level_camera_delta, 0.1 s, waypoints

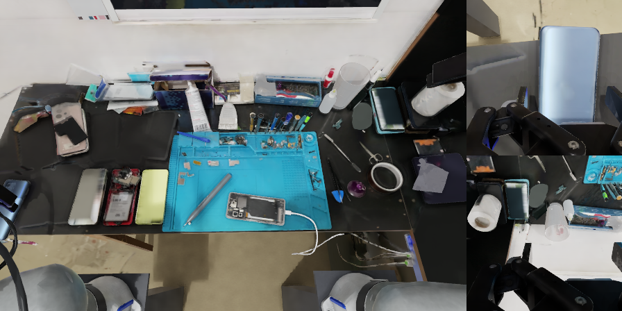R 357 322 279, 2 89 45, -100 3 -2, 87. L -625 677 158, -2 97 -26, -100 0 9, 87. Camera 711, 0 91 42, 100 0 0

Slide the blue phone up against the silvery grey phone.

L497505499500498500501
